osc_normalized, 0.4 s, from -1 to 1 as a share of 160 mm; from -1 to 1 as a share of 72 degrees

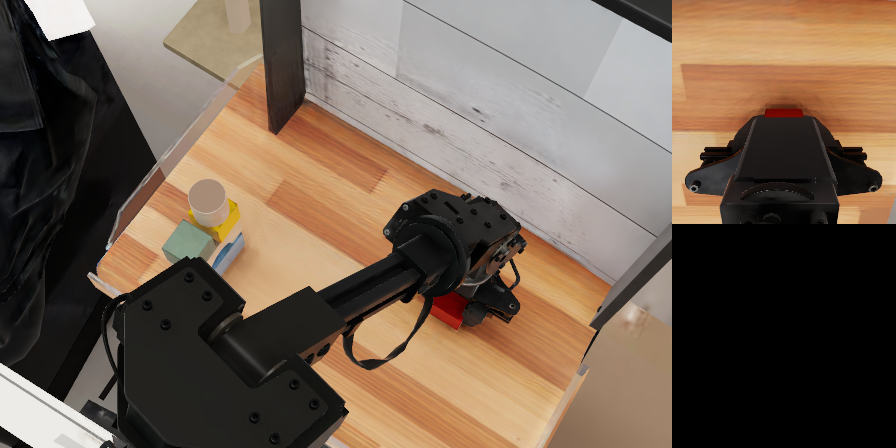R 322 -82 25, 1 -1 -100, -1 -100 1, 30. Camera 79 -120 773, 31 19 -93, 54 -84 0

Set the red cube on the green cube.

[-0.088, 0.177, 0.378, -0.012, -0.017, 0.006, 0.31]
